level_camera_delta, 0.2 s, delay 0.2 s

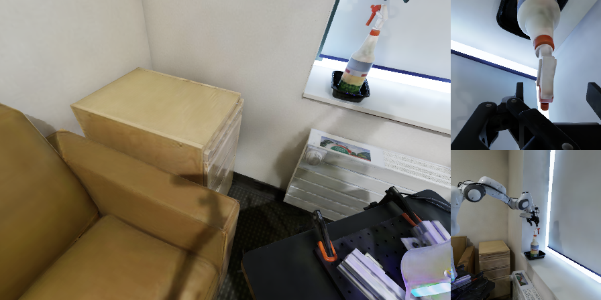R 558 96 848, -6 90 43, -100 -3 -8, 70. Camera 482, 5 69 72, 100 -7 0

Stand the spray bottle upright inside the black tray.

R501469475498500496501
